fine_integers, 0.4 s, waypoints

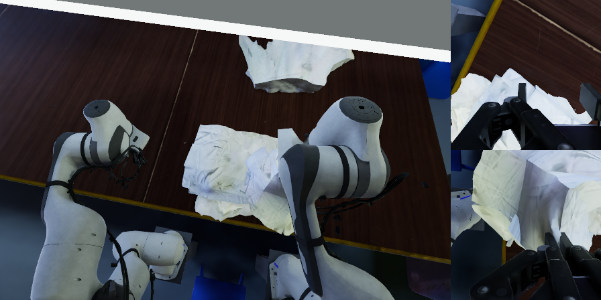R 312 -165 569, -4 -1 -100, 100 9 -4, 9. L 339 429 395, 0 0 -100, 87 50 0, 63. Camera 82 29 1218, 38 7 -92, 18 -98 0
31223,-16499,56948,-21062,-23027,608,918,33884,42925,39512,15726,27193,66,6263

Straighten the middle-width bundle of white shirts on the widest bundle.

31255,-16495,57062,-21040,-23057,617,5,33887,42916,39518,15703,27209,74,6257
